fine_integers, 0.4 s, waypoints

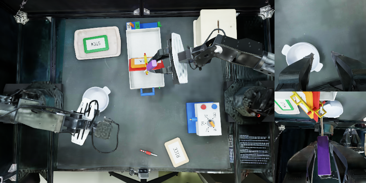R 118 -32 267, -8 70 -71, -99 -13 -1, 20. L -67 180 174, -7 -25 -97, -96 27 0, 31. Camera -9 5 871, 7 2 -100, -1 -100 -2
11789,-3230,26716,-18841,16537,7736,2030,-6663,17992,17383,17684,-23281,2287,3146

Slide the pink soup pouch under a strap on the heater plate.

7780,-3309,19167,-18990,16525,7693,0,-6666,17993,17383,17680,-23283,2285,3206
